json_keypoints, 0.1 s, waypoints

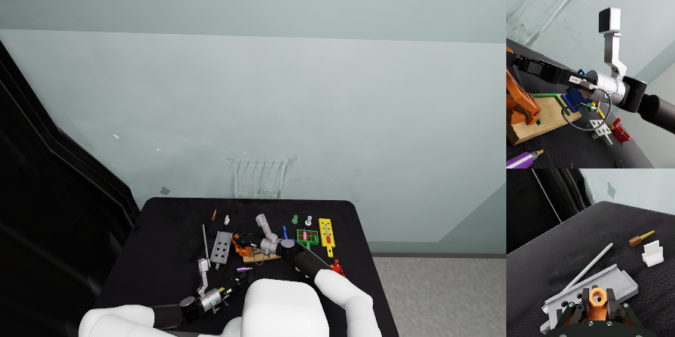R 524 144 105, 35 90 -26, 82 -43 -37, 20. L 342 86 98, 61 -78 -15, -50 -52 70, 53. Camera -79 65 1197, 70 2 -71, 5 -100 3
{"right": {"points": [482.2, 35.8, 136.7, 507.4, 152.4, 112.9, 540.4, 135.3, 97.9]}, "left": {"points": [269.3, 180.1, 116.3, 323.9, 67.4, 123.8, 360.1, 105.3, 72.9]}}

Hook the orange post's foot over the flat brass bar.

{"right": {"points": [482.2, 35.0, 131.6, 515.3, 147.5, 104.3, 531.8, 139.0, 96.8]}, "left": {"points": [269.4, 179.6, 114.7, 323.5, 66.6, 123.5, 361.0, 104.9, 72.1]}}
